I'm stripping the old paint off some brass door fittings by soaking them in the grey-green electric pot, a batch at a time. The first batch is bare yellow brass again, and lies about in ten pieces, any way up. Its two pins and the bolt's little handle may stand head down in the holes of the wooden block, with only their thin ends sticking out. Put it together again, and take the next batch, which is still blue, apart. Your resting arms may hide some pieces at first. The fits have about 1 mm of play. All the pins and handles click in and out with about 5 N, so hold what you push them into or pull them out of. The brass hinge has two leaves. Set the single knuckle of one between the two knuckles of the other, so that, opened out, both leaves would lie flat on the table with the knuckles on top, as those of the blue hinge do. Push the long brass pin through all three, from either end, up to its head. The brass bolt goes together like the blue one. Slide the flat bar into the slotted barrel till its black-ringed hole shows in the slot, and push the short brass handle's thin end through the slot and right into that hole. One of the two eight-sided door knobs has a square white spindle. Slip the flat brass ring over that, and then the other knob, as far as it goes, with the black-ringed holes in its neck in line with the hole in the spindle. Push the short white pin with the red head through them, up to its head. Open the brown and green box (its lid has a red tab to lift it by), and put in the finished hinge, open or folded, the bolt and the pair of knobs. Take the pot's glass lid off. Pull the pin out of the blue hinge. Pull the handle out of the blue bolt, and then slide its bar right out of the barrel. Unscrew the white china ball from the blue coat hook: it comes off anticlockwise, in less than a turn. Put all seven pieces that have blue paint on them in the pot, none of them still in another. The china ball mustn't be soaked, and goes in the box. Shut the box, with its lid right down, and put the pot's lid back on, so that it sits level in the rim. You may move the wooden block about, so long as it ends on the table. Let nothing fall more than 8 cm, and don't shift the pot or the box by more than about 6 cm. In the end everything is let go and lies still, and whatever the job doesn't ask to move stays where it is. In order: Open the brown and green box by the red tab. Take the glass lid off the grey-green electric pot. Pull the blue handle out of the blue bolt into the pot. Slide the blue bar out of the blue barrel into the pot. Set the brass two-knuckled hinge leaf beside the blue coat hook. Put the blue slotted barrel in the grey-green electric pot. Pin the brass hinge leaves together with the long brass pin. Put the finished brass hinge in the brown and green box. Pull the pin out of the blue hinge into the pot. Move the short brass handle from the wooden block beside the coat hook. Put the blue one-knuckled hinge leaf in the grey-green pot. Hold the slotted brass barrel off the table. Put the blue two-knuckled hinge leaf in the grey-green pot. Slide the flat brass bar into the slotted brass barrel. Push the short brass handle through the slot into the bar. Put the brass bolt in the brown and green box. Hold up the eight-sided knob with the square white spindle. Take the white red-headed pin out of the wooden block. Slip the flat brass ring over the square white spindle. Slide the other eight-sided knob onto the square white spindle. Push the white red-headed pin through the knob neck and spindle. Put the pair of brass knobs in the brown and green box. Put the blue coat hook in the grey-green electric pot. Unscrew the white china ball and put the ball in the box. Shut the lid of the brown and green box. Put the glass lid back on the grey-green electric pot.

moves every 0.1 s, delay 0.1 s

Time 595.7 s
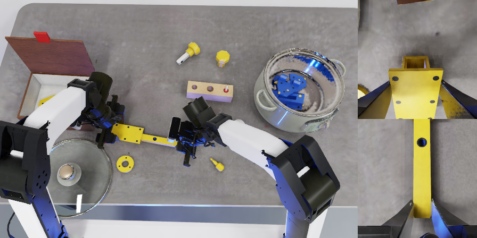C566 R499718326454589509519500598019 L456716335525597495520500598052

R493500501
R496500500
R498500500
hold
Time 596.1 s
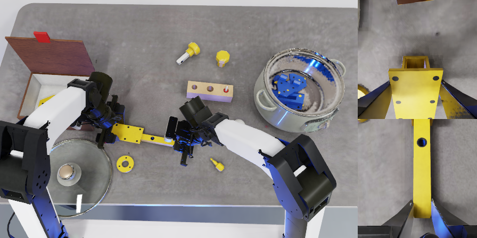C566 R497718327455589509519500598019 L456716335525597495520500598052

hold
R490500502
R480501503
R475501504
R476501504
R478501504
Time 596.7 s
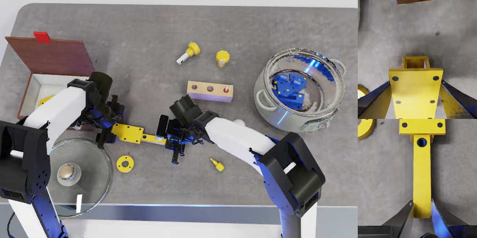C566 R491719328454588509519500598019 L456716335525597495520500598052

R481501503
R486501502
R489501502
R490501502
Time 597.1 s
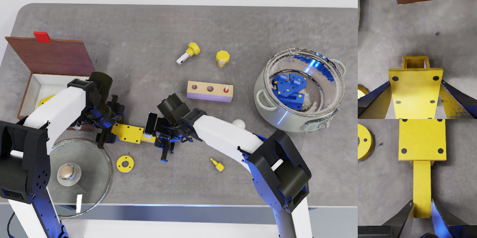C566 R483719330454588509519500598019 L456716335525597495520500598052

R491501502
R492501502
R493501502
R494501501
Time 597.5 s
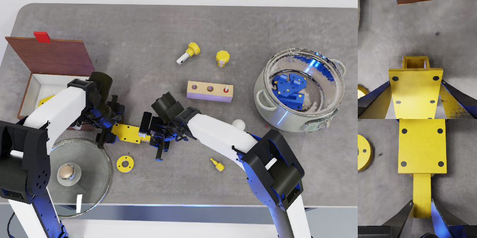C566 R480719330454589508519501598019 L456716335525597495520500598052

R495501501
R495501502
R496501501
R498501501
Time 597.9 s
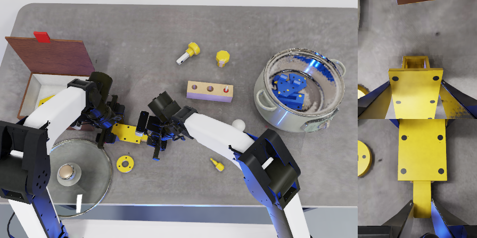C566 R478719331455589508519501598019 L456716335525597495520500598052

hold
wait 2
R499501501501501500514
R499501501501501500512
R500501501501500500510
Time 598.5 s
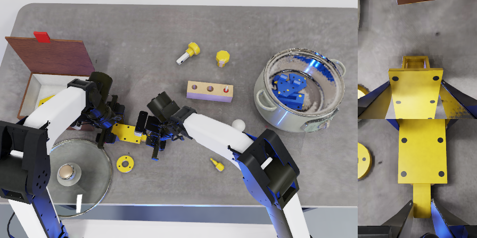C566 R477718331454588509519500598025 L456716335525597495520500598052

R503502500
R504502499
R504502499
R503502500
R502501500
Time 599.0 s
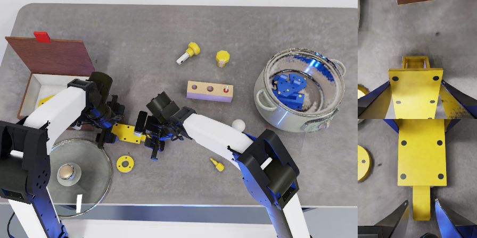C566 R477718331454588509520500598030 L456716335525597495520500598052

hold
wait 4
R505492499
R509485498
R517477497499502499500
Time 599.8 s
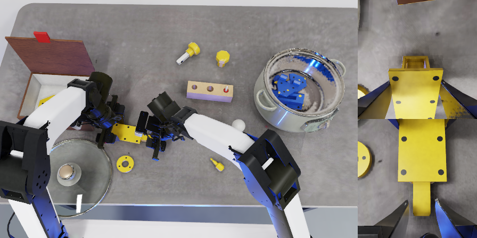C566 R478717331455589509520500598030 L456716335525597495520500598052

R523474495499504498500
R530478492498507497500
R533483490498509496500
R532488491497510496500
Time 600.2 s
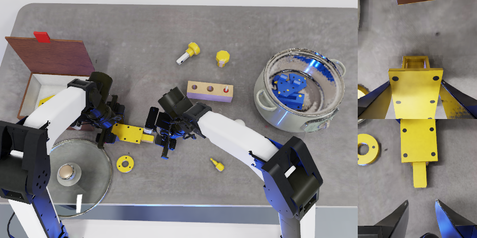C566 R487708329457590511525500597030 L456716335525597495520500598052

R533489490497511496506
R535491488497511496506
R536491487498512496500
R523494492499508498500
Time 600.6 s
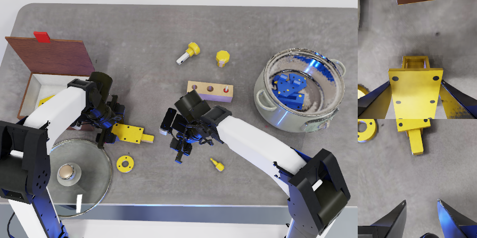C566 R500704324464592513537501593035 L456716335525597495520500598052

R522495491499508498500
R528496487498510497500
R535494485498512496500
R523496490499508497500
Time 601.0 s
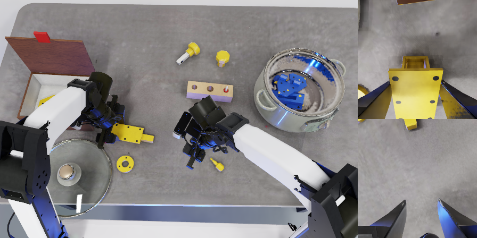C566 R509703320468594515546501589035 L456716335525597495520500598052

R522498489499508497500
R527500485498510497500
R534498482498512496500
R522499489499508497500
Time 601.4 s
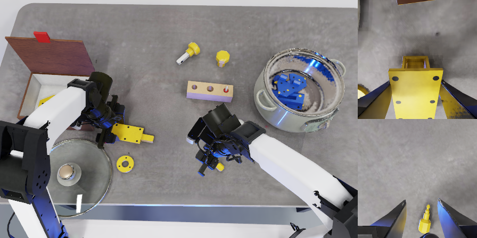C566 R521702314475595517557501582035 L456716335525597495520500598052

R519502490499507498500
R518505490499507498500
R519504490500508498500
R515503492500507498500
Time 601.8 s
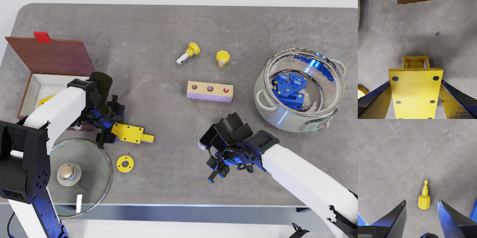C566 R529703309480596517564500577035 L456716335525597495520500598052

R511502494500505499500
R507504497500503500500
R504506498500503500500
R502506500
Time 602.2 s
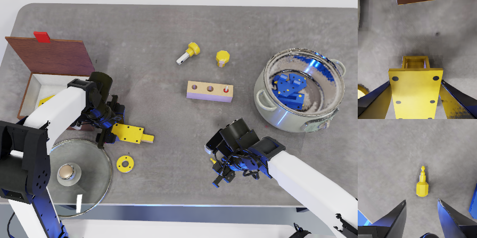C566 R533705307482597517568499574035 L456716335525597495520500598052

R502506501
R502506501501502500500
R502505500
R501504501
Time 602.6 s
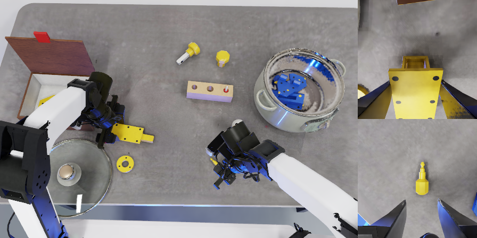C566 R534708306483597517569499572035 L456716335525597495520500598052

hold
R499499502
R499499501
hold
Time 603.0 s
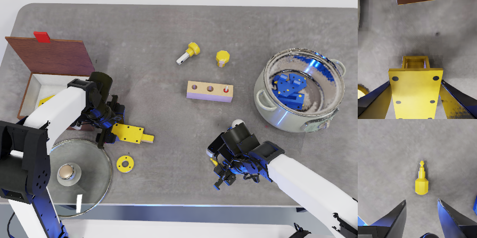C566 R534708306483597517569499572035 L456716335525597495520500598052

hold
hold
hold
R498509502
R497517504
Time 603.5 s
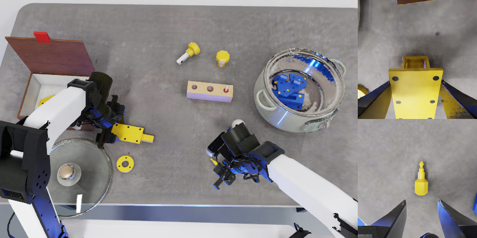C566 R534709306483597518570499572035 L456716335525597495520500598052

R496520505500501499500
R496514504
R497511504
R498510503
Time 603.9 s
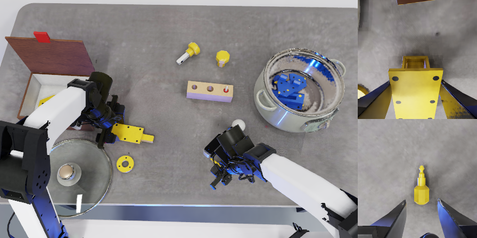C566 R533715307484597518570498571035 L456716335525597495520500598052

R498510502
R499506501
R499506501
R499507502
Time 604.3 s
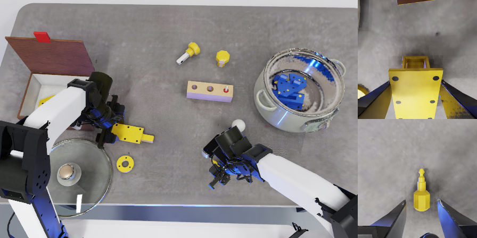C566 R532717308484597518570498571035 L456716335525597495520500598052

R499509502
R499508501
R499505501
R500502500
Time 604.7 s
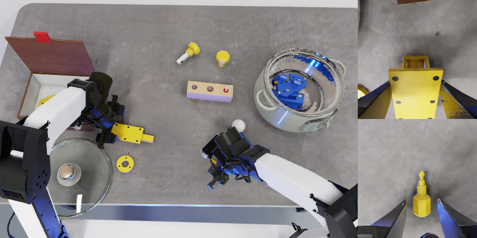C566 R532720309484597518570498571035 L456716335525597495520500598052

R500501500500500500465
R500501500500500500465
R500500500500500500478
R500500500500500500482
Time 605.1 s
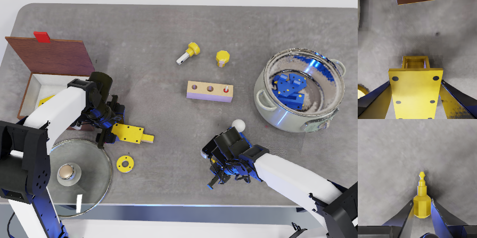C566 R532720309484597518570498571019 L456716335525597495520500598052

R500500500500500500482
R500500500500500500482
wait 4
R499494500 L501493500499500500490
R499488501 L502486500499499499490
R493486507503500503490 L506481500496496498490
R488487513505500506490 L511477501493494496490
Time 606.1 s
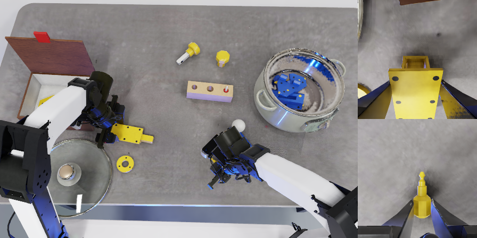C566 R532718309484597519570498571019 L456715335523597493519503598052

R480493521509500509490 L520479503490490493490
R472496527511500513490 L525483500487488491490
R468499529513500515490 L527486499485486491490
R469500527513500515490 L527485500484485491490
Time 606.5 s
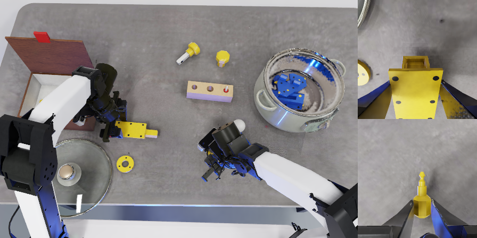C566 R525716316474592530571497571019 L460712336526595483509515599052

R469497527514500515490 L528485500484484490490
R470494526514500516490 L528484499484484490490
R471490523512499515490 L528484499483484490490
R473488522510499513490 L528483500483484490490
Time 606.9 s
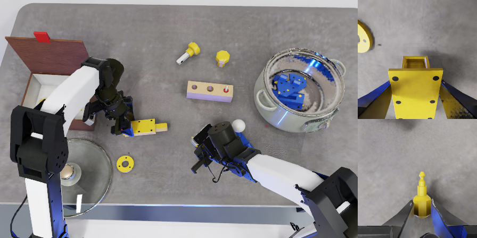C566 R516716326460580544572498570019 L467711337536589472493533594052

R477487518507499509490 L528483499483484490490
R480486517505499506490 L528483499483484490490
R487489511503500504490 L529482499482484490490
R493495505 L529482500482483490490
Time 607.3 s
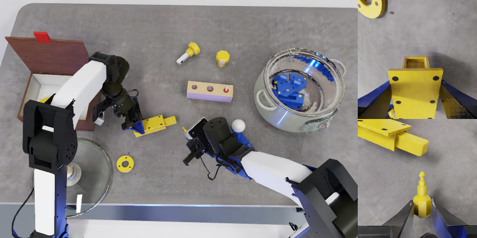C566 R509713332452572550571499570019 L475710337546581463480550584052

R497498502 L529481500482483490490
R497498502 L529480501482483490490
R497498502 L529480501482483489490
R498497502 L528480501483484490490
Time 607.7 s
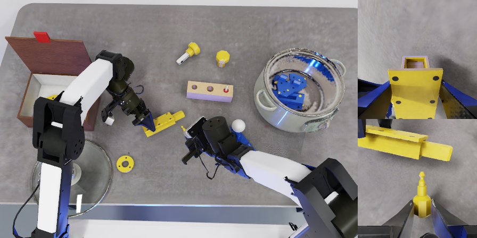C566 R508712332452572550572499570019 L482709337557570458469566568052

R498498502 L522481501487488491490
R499498501 L519480502489489491490
L518481502490489491490
L518481503490490491490
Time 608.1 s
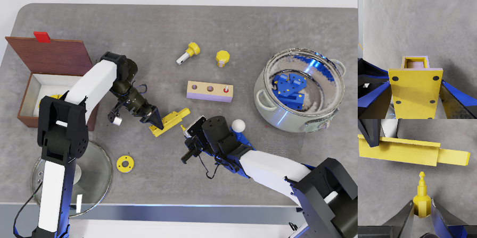C566 R508712332452571550572499570019 L487708337565562456464576554052

L517482502491491491490
L516482502491492491490
L516481502492492491490
L517481502491492491490
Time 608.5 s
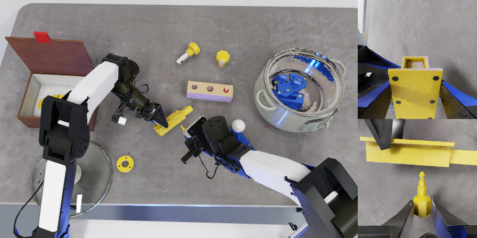C566 R508712332451571550571500570019 L490707338570557457462581545052

L515481502493493492490
L511482502495495492490
L508483502497496493490
L507483502497497493490
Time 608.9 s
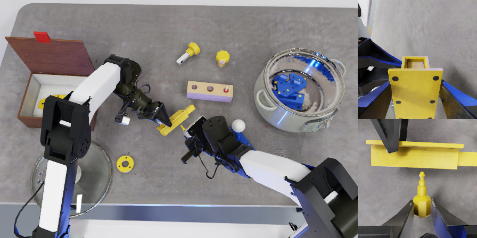C566 R508712332451571550571500570019 L493707338572554457461583539052

L507482502497497493490
L507482502498497493490
L506485501498497494490
L504489501499498496490
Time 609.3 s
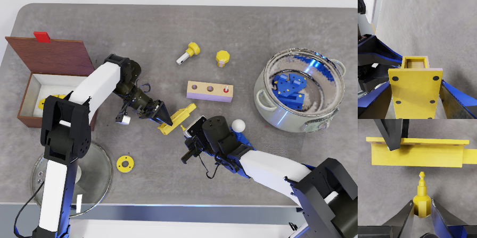C566 R508712332451571550572500570019 L494705338574551457463585537052

L503493501
L501497500
L500498500
hold
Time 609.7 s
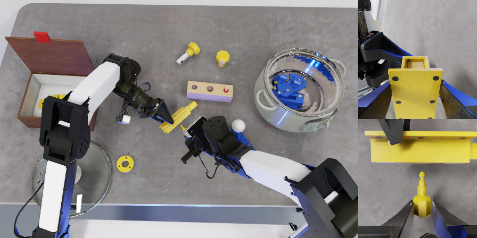C566 R508712332451571550572500570019 L494703338576549458464586536052

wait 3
R497500500
R494499499
R492498499499502501490
R493500499499503500490
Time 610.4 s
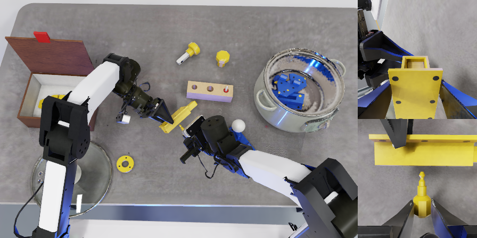C566 R506711332450571550571500570019 L494703338576549458465586536052

R497502500
R500503500
R501503500
R501503500
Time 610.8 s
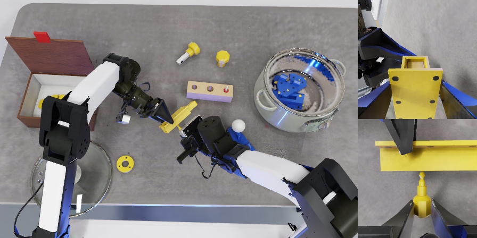C566 R505710332451571551572500569019 L494703338576549458465586536052

R500502500
hold
hold
hold
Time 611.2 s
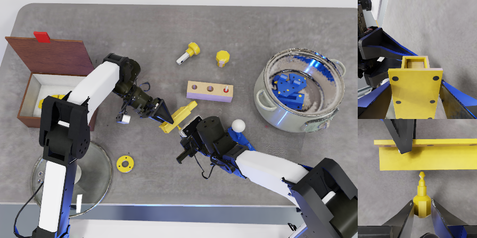C566 R505711332452571551573500569019 L494703338576549458465586536052

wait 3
R498499502
R496497504
R496496505
R496496504
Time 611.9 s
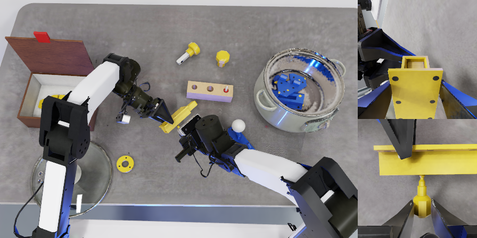C566 R504710333452571551573500569019 L494703338576549458465586536052

R497498503
R498498502
R498497502
R498497502
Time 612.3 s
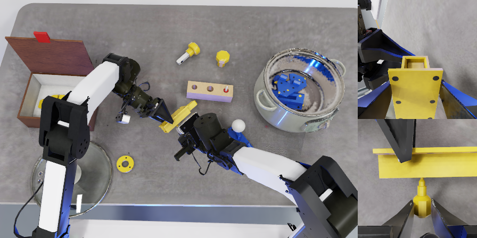C566 R503710334453572550573500568019 L494703338577549458465586536052

R498497502
R498497501
R498497501
R499497501
R499497502
R499498502
R499498501
R499498501
R499498501
R499498501
R499498501
R499498501
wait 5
R501500499
R503502497
R504503496
R506505494
R507507493
R507508493 L499501501
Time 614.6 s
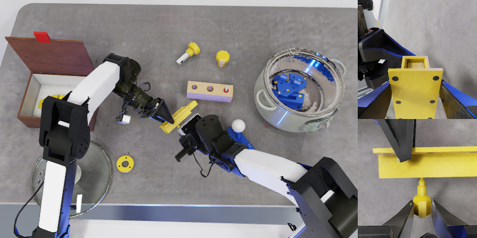C566 R504710333451570552573500568019 L495702338577548458465587535052

R506508494 L498502502
R506509494497500497490 L498502502
R506509494497500497490 L498501502
R506509494497500497490 L498501501
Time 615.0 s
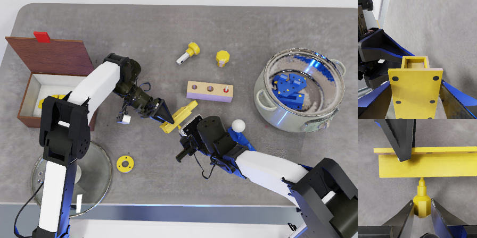C566 R504710333450569553573500568019 L495702338577548458465587536052

R506509493497500497490 L499501501
R506509493497500497490
R505509494497500497490
R504508495497500498490
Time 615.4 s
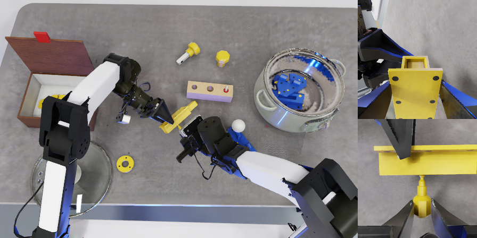C566 R504710333451569552573500568019 L494703338576549458464586536052

R503506497
R502504498
R501503498
R500502499
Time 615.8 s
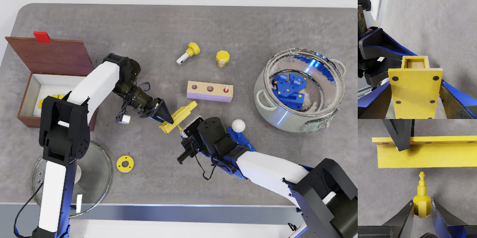C566 R505711332452571551573500568019 L494703338576549458464586536052

hold
hold
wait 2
R498499502500501500490
R497498503500502501490
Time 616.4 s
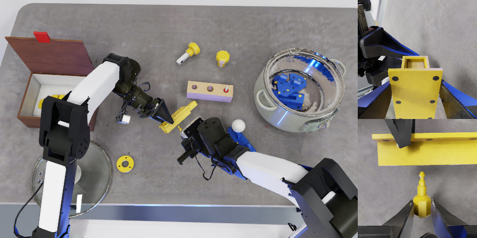C566 R505712332452571551573501569019 L494703338576549458464586536052

R495495505
R494494507
R494493507
R495494506
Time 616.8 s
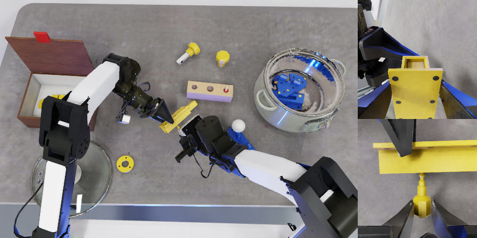C566 R504711333451571551573502568019 L494703338576549458465586536052

R497496505
R498497504
R499497503
R499497503
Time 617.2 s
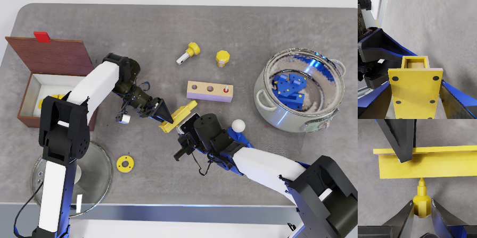C566 R503711333452572550573502568019 L494703338577549458465586536052

R499497503
R499497503
R499497503
R499497502
R499497502
R499498502
R499498502
R499498501
R499498501
R499498502
R499498501
R499498501
R499498501
R499498501
R499498501
R501500499
R503502497
R504502497
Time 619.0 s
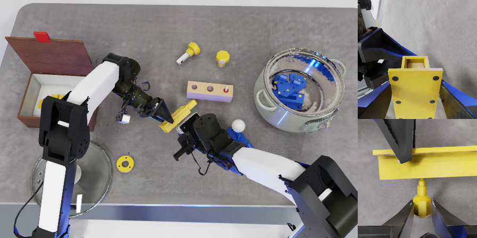C566 R503710334452572551574501567019 L494703338577549458465586536052

R506504495
R507506493
R508507493
R507507494 L498501502
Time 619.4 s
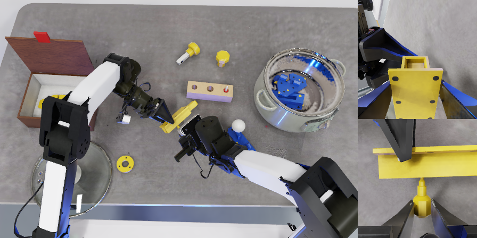C566 R504710333451570553574501567019 L495702338577548458465587535052

R506507494 L498501503
R505507494498499498490 L498501502
R505507494497499498490 L499501502
R505508493497499498490 L499501502
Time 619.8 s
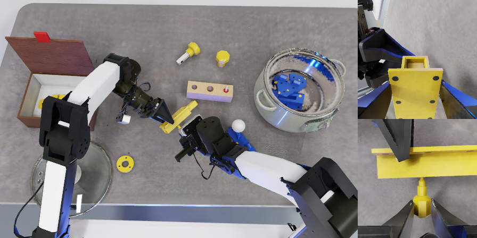C566 R504710333451569554574501567019 L495702338577548458465587535052

R505508493497499497490
R504508493497499497490
R503507494497499498490
R502505496
